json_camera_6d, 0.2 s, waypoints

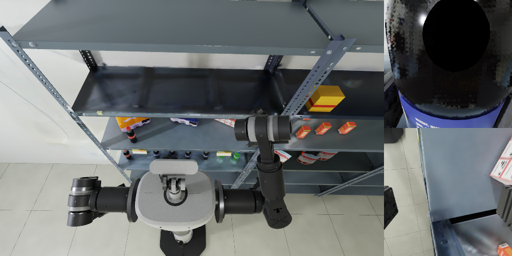R 353 65 1138, -4 32 95, 3 -95 32, 80. L -168 214 1570, 13 -77 63, 99 12 -6, 47. Camera 1503, 2 -57 -82
{"right": {"position": [0.353, 0.065, 1.138], "rotation": [-0.999, -0.045, -0.026, 0.035, -0.948, 0.318], "gripper": 0.080}, "left": {"position": [-0.168, 0.214, 1.570], "rotation": [0.028, -0.628, -0.778, 0.991, 0.121, -0.062], "gripper": 0.047}}

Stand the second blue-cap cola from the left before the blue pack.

{"right": {"position": [0.353, 0.066, 1.138], "rotation": [-0.999, -0.044, -0.026, 0.033, -0.947, 0.318], "gripper": 0.080}, "left": {"position": [-0.167, 0.213, 1.570], "rotation": [0.033, -0.625, -0.780, 0.991, 0.121, -0.055], "gripper": 0.032}}
